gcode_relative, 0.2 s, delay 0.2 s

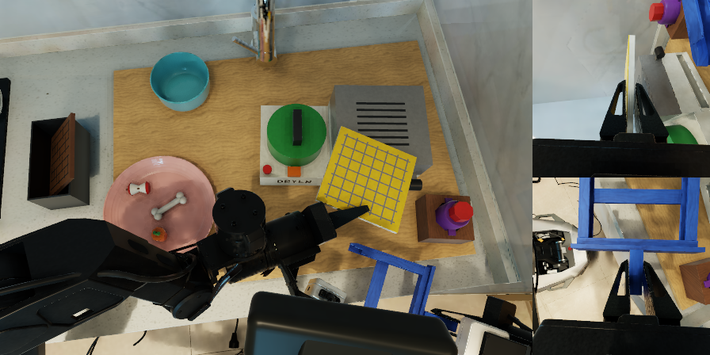R 208 -203 128, 24 63 -74, 97 -20 14, 14. L 338 -63 189, 49 -86 -14, -3 15 -99, 7. Camera 208 44 702, 30 4 -95, 13 -99 0

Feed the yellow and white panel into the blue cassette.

T1 G91 G1 X25.6 Y13.0 Z-0.1 A1.4 B-0.3 C7.5 S0.0
T2 G91 G1 X-21.4 Y19.4 Z7.6 A2.4 B1.1 C-6.0 S1.9
